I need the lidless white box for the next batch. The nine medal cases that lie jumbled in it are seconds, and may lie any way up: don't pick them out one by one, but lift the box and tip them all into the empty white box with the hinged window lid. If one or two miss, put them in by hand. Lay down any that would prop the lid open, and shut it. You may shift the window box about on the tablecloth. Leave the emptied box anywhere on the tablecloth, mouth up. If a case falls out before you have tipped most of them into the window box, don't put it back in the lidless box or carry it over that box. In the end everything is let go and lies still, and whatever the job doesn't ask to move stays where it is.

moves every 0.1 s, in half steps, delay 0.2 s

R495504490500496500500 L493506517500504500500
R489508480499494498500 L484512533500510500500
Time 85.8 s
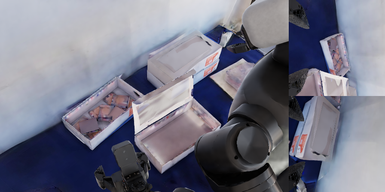C552 R584710484430557544553500585093e654702389 L480711357467557575591498541093e569673262

R481514461497488495489 L471518562498518501491e381528485
R475516451499484496489 L460526582498522501491e349534494
R469522436498478493479 L453534607498530501483
R465528424496476493483e552474493 L444540623496534501487
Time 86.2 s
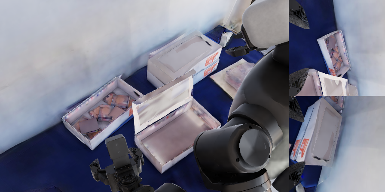C552 R581712478429559539547498588087e658700387 L475715367475558577595499532087e549678262

R458530412499470491475e559470499 L439540632496538501482
R457534401497468489482 L438542634496538501487
R454536398495468490474 L434546633496536501482
R453534400497468491481 L435546631496536501487
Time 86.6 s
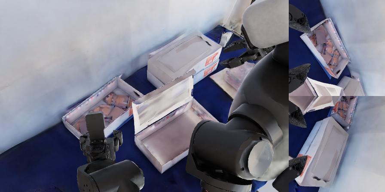C552 R573718462427564524529498596060e666696387 L463724392495560580600499508068e514682274

R457530409499470491477 L436546627495536503483
R461526417499472491484 L436544627495534503488
R469522432498478493483 L447538611496528501486
R473516446497482495489 L456528597498524499491
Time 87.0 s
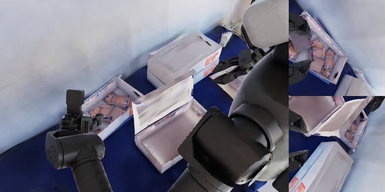C552 R565723446427568509511498599038e671694390 L452732415512563577599500485052e492681295

R480510463499486498490 L468520570498516499492
R485508474501490498494 L477512549498510499495
R493506488 L490506524
R499504496 L497500510
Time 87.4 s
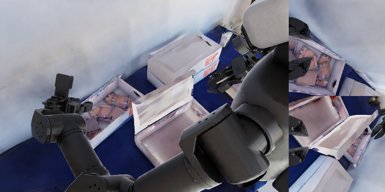C552 R560726436429570500499499600023e672693395 L444738431523564573595500470040e485680319

hold
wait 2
L502512507
L503524511
L504542520
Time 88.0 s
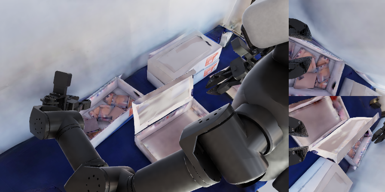C552 R560727435429571499498499600021e672693396 L443739434524564573595500469038e485680325

L503552526
L508550530
L510542530
L514532521
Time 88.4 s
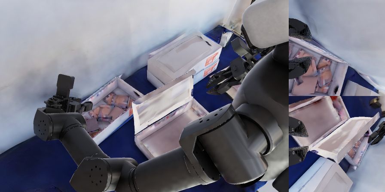C552 R560727435429571499498499600021e672693396 L444747437525564573595500468038e486681330

L519526514500502500500
L530516492500508500493
L537508476500512500493
L542508465498514499488
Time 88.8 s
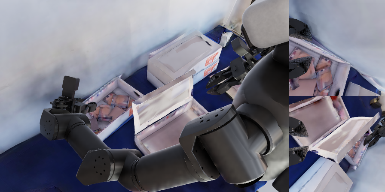C552 R560727435429571499498499600021e672693396 L446752441525564573594500467037e488681335

L543508463498514499491
L543510467499514498487
L540510471499512498491
L529516494498508499492
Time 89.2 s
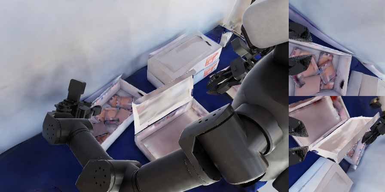C552 R560727435429571499498499600021e672693396 L454752436532564570591500458026e488683329

L519526512498506499495
L519532520
L514526521
L505512512500500500483
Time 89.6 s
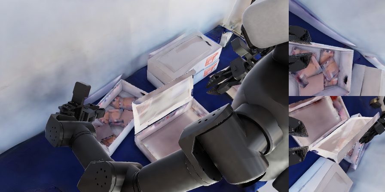C552 R560727435429571499498499600021e672693396 L459756435536564568589500454018e489684329

L501502504500500500484
L500500500500500500490
hold
hold
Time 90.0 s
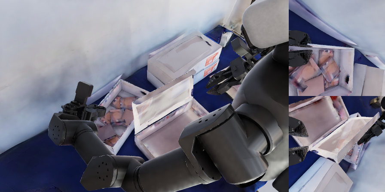C552 R560727435429571499498499600021e672693396 L460758437536564568588499453003e490684333

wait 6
L499486502
L501470504500502500498
L502438507502506501498
L503416511502506501498
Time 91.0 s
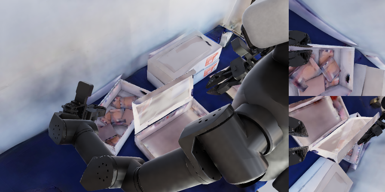C552 R560727435429571499498499600021e672693396 L460757437536565567588499453003e490684332

L503388518504508501498
L507372519504510499498
L508350523504510499498
L509342524504512501498
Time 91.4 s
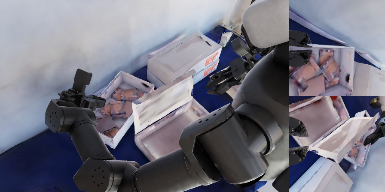C552 R560727435429571499498499600021e672693396 L461742439539565565586498450003e487682329

R485500508 L515348526504514501498
R471500518e463524526 L516362524504512501498
R444496533e436534552 L516388517504510501498
R425496540 L517406513504510501498
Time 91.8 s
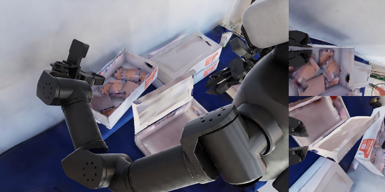C552 R558727436430571499498499600021e670695399 L464714443544565562583498444003e482675330

R418492544 L512434510502508501498
R420494543 L508450509502506501498
R436494531 L507474504
R456494520 L506488502
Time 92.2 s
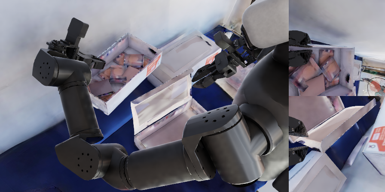C552 R546728445430571500499499600021e657700410 L466698445547564561580500440003e479669333

R477496508 L504494499
R490498499 L504494499
R495498494 L504496499
R498498493 L502496501
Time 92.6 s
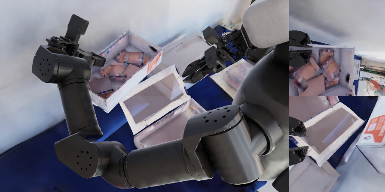C552 R538727449430571500498498600021e649701416 L466697445547564561579500439003e478668334

R497498495 L502496501
R497498495 L502496501
R498498493 L502496501
R497498495 L502496501
R497498495
R497498495
R497498495
R497498495
R497498495
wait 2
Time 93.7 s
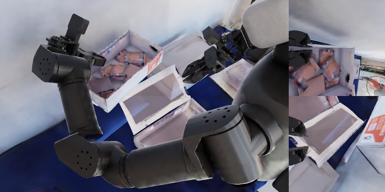C552 R538727449430571499498499600021e649701416 L467696446547564561579500439003e478668334

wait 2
R518500495 L510496501503504505498
R536500492500498500500 L520492502508506509498
R572504484501498498510 L539484503516510517498
R594506481500498500510 L552480501521514521498
R623510473499498498518 L573474499527518527498
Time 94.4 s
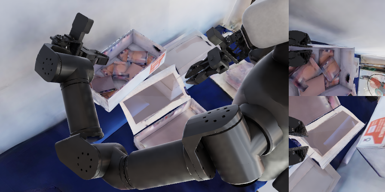C552 R543726447429571498497499600022e654700412 L470695446547563562577506436003e479670332

R643512470499498496514 L583474496532518533498
R634512472499498496516 L587478489535518536498
R618514477499502496511e568434381 L581486483535514536498
R584510484499502498510e540450412 L573498474536510534498
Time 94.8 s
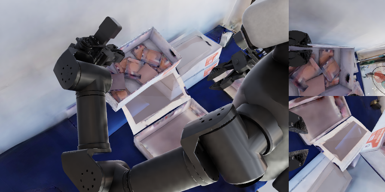C552 R565727441429570496493499600039e673692395 L485689447542559569564535432003e481675323

R560508489499502498506 L569504471538508534498
R532506497 L561516464538504533498
R515506500 L561522458538502533498
R504504499 L558530453538502533498
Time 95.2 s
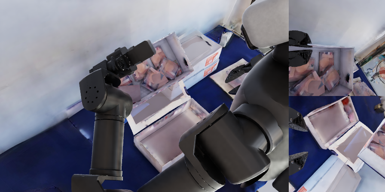C552 R580728438429571496494499600050e682683379 L500687442532545584544571445003e488680304

L561530452537502530498
L555532450535500528498
L556530448537502528498
Re508494509 L551528449537502530498
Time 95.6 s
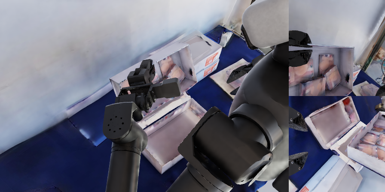C552 R580728438429571496494499600051e682682379 L511691434523525594524592470003e495680287

Re510494509 L548528452535500529498
L544524453534500527498
L541522454534502525498
L539520453536502526498e546514474
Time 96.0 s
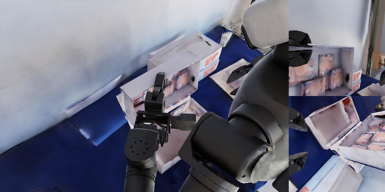C552 R581728438429571496494499600051e683681379 L519695424520503598501600497003e502678277

L540520452536500526498e550520480
L540522452536498526498
L539522453535498528498
L540528452535500528498
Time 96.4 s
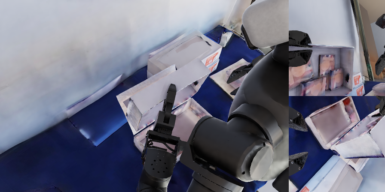C552 R581728438430571496494499600051e683681379 L526697416522483596483596521003e510681273

L537532453535500528498
L533536460530500524498
L531534468526500518498
L520526477519500514498
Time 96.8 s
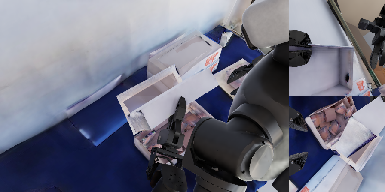C552 R581728438430571496494499600051e683681379 L533702407528463588464581546003e518686273

L515520484512500510498
L509510492506500506498
L507504498
L505500497
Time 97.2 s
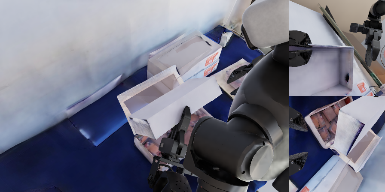C552 R581728438430571496494499600051e683681379 L537706403532455584457572555003e524690276

L505500497
L505500497
L505500497
L505500497
L505500497
L505500497
L503502497
hold
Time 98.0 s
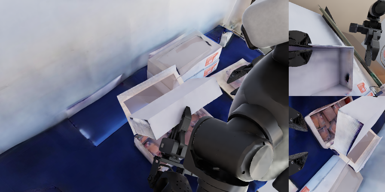C552 R581728438430571496494499600051e683681379 L537706403532455583456571555003e524691276

hold
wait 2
L494494500495500494498
L489486503491498489498
L476472503484498483498
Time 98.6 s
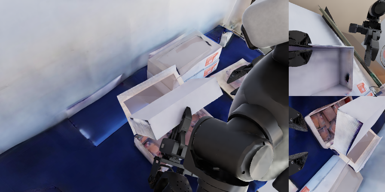C552 R581728438430571496494499600051e683681379 L537706402532455583457571555003e524690276

L468464503480498477498
L455456503473498471498
L448454505469498463498
L431456500465498458498
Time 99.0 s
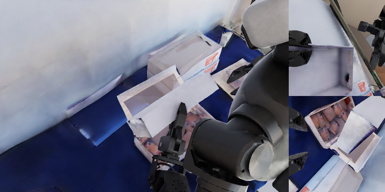C552 R581728438430571496494499600051e683681379 L531702403523462590468584544003e519683271

L418462496460498454498
L408474487457498456498
L403482481459500456498
L403500477458500458498
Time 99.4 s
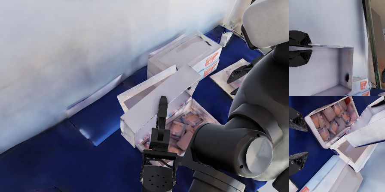C552 R581728438430571496494499600051e683681379 L514695403510483598499599517003e506666264

L438500485474502475498
L417502477473498471498
L393520465463494457498
L370522454460492459498
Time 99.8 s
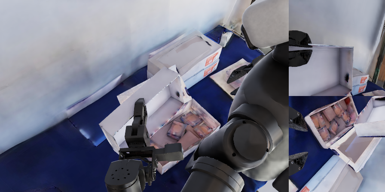C552 R581728438430571496494499600051e683681379 L499695399509506599526596492003e498648262

L378536448459494456498
L383544445459494456498
L397558441459494456498
L405566440461494457498
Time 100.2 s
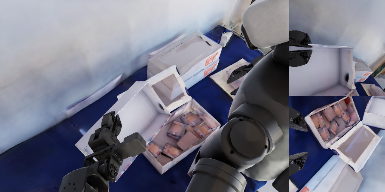C552 R581728438430571496494499600051e683681379 L476703390512533594558575467003e498645260

L419580438461496457498
L428590434460496459498
L441608432460496459498
L451618433460498459498
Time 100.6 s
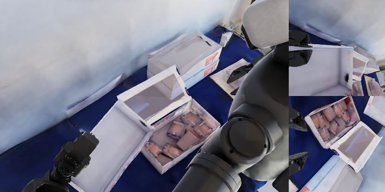C552 R581728438430571496494499600051e683681379 L458717377523552582579540453003e489642269

L468624440466500469498
L479624445472502477498
L497610461482502484498
L505598478489502495498
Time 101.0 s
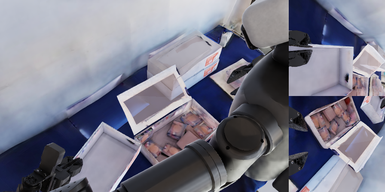C552 R581728438430571496494499600051e683681379 L448738366536561570586507450003e475641289

L507570492
L507552498
L502524501500502500524
L504508501500502500524
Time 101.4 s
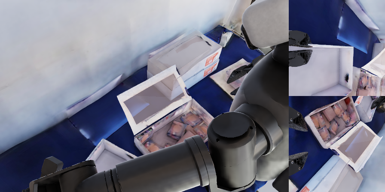C552 R581728438430571496494499600051e683681379 L448756362539564566586499450003e473653302

L499498504502500501520
L501496504502500501508
L501496504
L499496502
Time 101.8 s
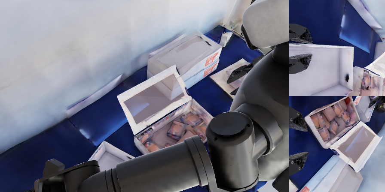C552 R581728438430571496494499600051e683681379 L449757362539564566586499449025e473656303

hold
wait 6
R490502505495504503500 L494486492
R481506509491508503500 L488474484
R462510516483516507500 L479450466
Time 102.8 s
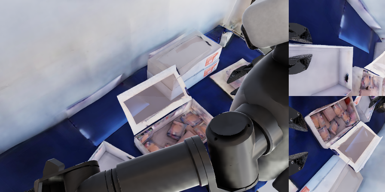C552 R581728438430571496494500600051e683682380 L448757362539564566586500449026e473655302

R450514520478520510500 L474434454
R435516528473526515500 L463412449
R426518532470532516500 L463400449
R419520534468534517500e414556515 L467402458
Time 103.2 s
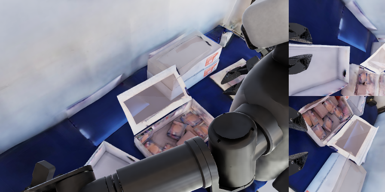C552 R574732441426567496507514599051e675689382 L445746355540564565586499449026e474649296

R417520533466532517500e411548517 L471412466
R422522535466532515500 L479434481
R419518534466532517500 L482452490
R419516525468530515500 L492474498
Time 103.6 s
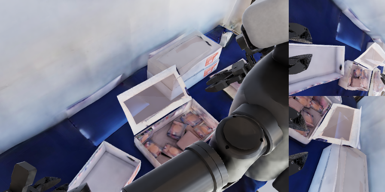C552 R559737448419559499527538588051e658700384 L439729345540565565586499449026e477640284

R422514522473528515500e452514515 L497490503
R430506497484516510500
R439504479493506502500
R442490465503496503500
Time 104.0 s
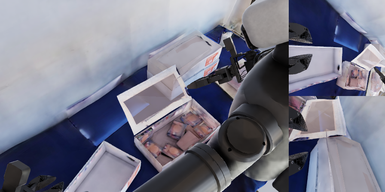C552 R543742452414551505540559570051e643705385 L438724344539564566586500449026e479639280

R452484466510490503500
R478480475522482503500e557492538
R496470484532474504500e585484564
R512474481535468500500
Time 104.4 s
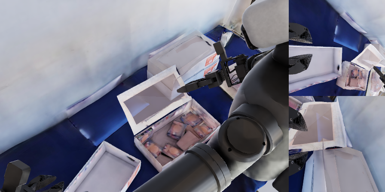C552 R533739446413549504534555577051e646704388 L438724344539564566586500449026e479639280

R509472478535468500500
R510470476537470503500
R513472472537470503500
R519476466537470503500
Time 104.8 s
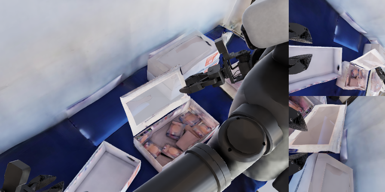C552 R536734444412548499518535592051e659700397 L438724345539564566586500449026e479639280

R519476464539470503500
R525484458539472503500
R529486452539472503500
R536498444537474503500
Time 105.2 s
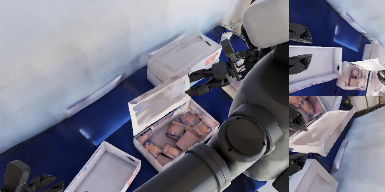C552 R539729439412547495498508600051e672693404 L438724345539564566586500449026e479639280

R538502443539476503500
R541516441539478502500
R538524443539476502500
R540536445535478502500
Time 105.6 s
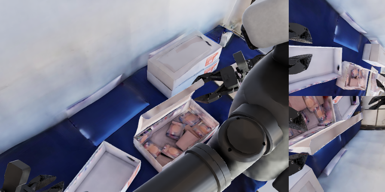C552 R547728429411546494480474594051e684681405 L438724345539564566586500449026e479639280

R541546454533480502500
R544558459530482499500
R542562465527484500500
R557546490517494493500
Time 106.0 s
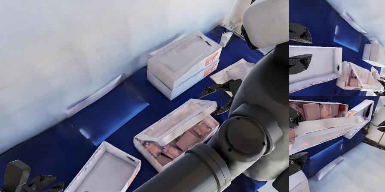C552 R553734421411546493469453582051e690674407 L438724345539564566586500449026e479639280

R573530514508502486500
R574498531503508484500
R573482535497514482500
R553456526488518486500e530440463
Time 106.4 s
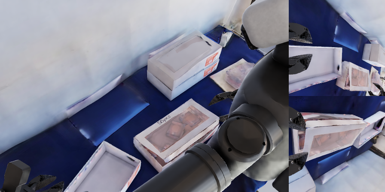C552 R565742421415552496464446576051e695666407 L438724345539564566586500449026e479639280

R538440520481520488500e525452447
R520442517485516493500
R513458512493510496500
R507480504496506499500
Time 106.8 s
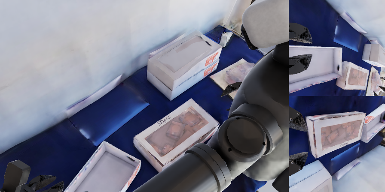C552 R576734427420560501469458585051e700655402 L438724345539564566586500449026e479639280

R500490500
R499496498
R496496499
R496496499
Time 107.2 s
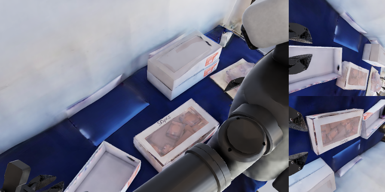C552 R577731428421562502471460587051e701652398 L438724345539564566586500449026e479639280

R498496499
R498496499
R496496499
R496496499
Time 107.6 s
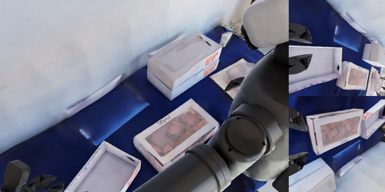C552 R577731428421562502471460587051e701652398 L438724345539564566586500449026e479639280

R496496499
R496496499
R498496499
hold
